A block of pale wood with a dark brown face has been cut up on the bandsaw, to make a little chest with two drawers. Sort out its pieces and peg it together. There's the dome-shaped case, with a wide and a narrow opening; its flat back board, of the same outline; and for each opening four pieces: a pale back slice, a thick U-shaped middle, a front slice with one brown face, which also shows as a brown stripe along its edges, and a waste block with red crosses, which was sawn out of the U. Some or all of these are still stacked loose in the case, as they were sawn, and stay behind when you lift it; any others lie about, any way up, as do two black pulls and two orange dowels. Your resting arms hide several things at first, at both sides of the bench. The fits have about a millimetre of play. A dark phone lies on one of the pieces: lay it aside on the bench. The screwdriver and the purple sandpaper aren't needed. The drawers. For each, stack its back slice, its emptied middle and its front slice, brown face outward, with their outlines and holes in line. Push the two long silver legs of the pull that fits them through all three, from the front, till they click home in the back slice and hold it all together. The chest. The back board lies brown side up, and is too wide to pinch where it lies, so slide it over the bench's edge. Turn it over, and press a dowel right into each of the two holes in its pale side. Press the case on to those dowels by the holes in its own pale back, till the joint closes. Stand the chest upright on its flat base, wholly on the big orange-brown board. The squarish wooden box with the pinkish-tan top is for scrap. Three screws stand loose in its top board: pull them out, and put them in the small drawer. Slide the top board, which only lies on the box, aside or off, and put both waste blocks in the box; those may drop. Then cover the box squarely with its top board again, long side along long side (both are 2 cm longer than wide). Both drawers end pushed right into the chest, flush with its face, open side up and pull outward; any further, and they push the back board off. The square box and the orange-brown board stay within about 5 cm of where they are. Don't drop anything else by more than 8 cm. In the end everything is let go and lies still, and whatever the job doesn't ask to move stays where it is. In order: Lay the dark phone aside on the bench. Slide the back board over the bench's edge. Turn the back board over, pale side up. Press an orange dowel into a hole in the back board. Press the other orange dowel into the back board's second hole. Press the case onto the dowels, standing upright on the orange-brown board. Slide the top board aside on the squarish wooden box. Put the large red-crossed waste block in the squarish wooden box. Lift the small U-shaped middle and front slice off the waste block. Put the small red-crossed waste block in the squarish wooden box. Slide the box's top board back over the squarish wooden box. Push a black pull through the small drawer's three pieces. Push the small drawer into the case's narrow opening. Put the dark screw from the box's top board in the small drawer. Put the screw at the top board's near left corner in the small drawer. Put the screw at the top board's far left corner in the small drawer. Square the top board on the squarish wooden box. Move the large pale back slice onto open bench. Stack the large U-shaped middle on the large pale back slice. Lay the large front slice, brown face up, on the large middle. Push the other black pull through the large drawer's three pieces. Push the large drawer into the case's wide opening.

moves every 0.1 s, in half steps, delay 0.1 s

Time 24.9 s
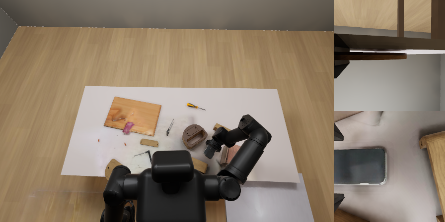C566 R580837319500600500420500560077e602698308 L406843261470500596500400500011e428757211

L500504504
hold
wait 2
L500500500500500500525
L500500500500500500525
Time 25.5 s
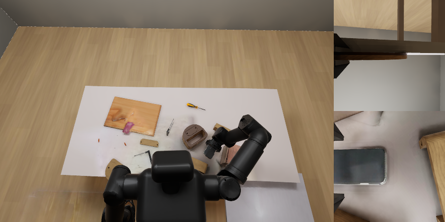C566 R580837319500600500420500560077e602698308 L406844262470500596500400500013e429759213

L500500500500500500520
L500500500500500500505
hold
hold
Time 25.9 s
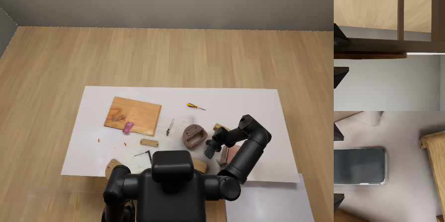C566 R580837319500600500420500560077e602698308 L406844262470500595500400500035e429759213

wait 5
L505500486
L510500469
L515502457
L517502453
L516502475482500493500
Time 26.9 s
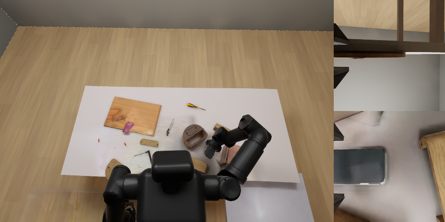C566 R580837319500600500420500560077e602698308 L407844255470499595501400499035e430758211

L516502497465500488500
L512484497461500489500
L512482495461500489500
L514484499461502487481e452422447
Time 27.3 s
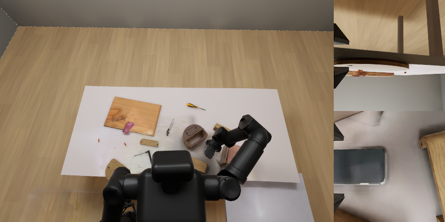C566 R580837319500600500420500560077e602698308 L411845254471526592493403525035e427746198

L512486501461502487481e447430463
L518488503465502486472
L516490503469500488481
L501492512484500493493
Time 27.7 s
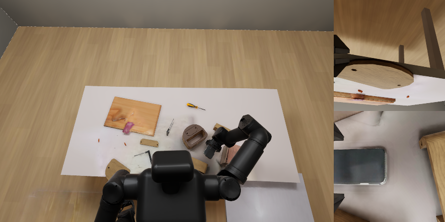C566 R580837319500600500420500560077e602698308 L413844254475553581484415551004e419733190

L488492523
L478496528
L478496530
L480496531
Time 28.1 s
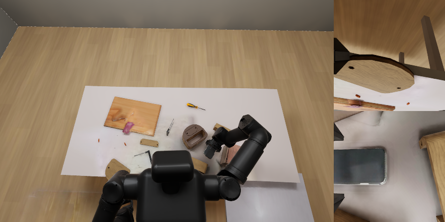C566 R580837319500600500420500560077e602698308 L412844257476558578482419555000e416731190

L480498531
L478498534
L478496534
L480496531
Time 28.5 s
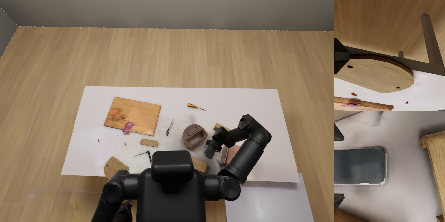C566 R580837319500600500420500560077e602698308 L408844262476558578482419555000e414732191

L480498531
L487498521
L493496513
L498498506
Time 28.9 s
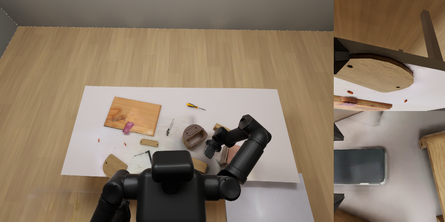C566 R580837319500600500420500560077e602698308 L405844266476558578482418555000e413733192

L498498506
L498498506
L498498506
L498498504
L498498504
L498498502
L498498502
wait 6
L507474491
L513448481
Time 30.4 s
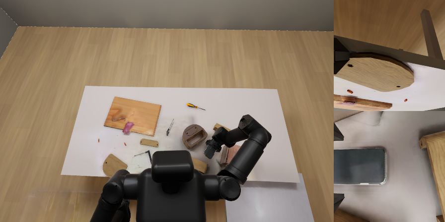C566 R580837319500600500420500560077e602698308 L405842267476557578483418554000e412732192

L512444497493508518500
L506448526486516535500
L514468557487520539500
L515490569487520543500
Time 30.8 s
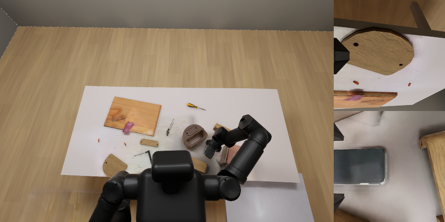C566 R580837319500600500420500560077e602698308 L406832270472557577502420560000e412728190

L518500583487522545528e512564535
L515504581485522545528e511562541
L511504577487520545521
L513502579487522545505
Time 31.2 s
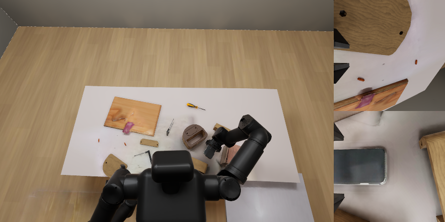C566 R580837319500600500420500560077e602698308 L408831285464555575538435566025e412739197

L511502581485522545500
L509502582485522545500
L509502582487522547500
L509502582485522547500
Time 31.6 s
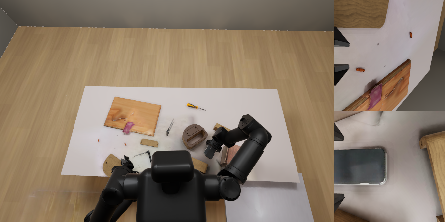C566 R580837319500600500420500560077e602698308 L410831302458550576567460563028e411749208

L507510576485522545500
L505514574487522543500e505532548
L505530550488516535500e519530539
L502536532494510524500
